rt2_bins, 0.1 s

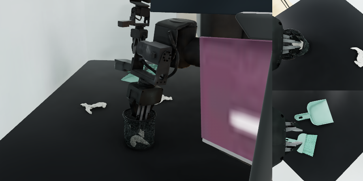R 287 -403 102, 6 6 -100, 69 -73 -1, 42. L 218 351 55, 17 5 -98, -69 -71 -15, 11. Camera 162 1009 401, 9 -94 -34, -100 -10 0

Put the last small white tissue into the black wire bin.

0 128 128 128 128 128 128 155 128 128 126 128 131 128 255
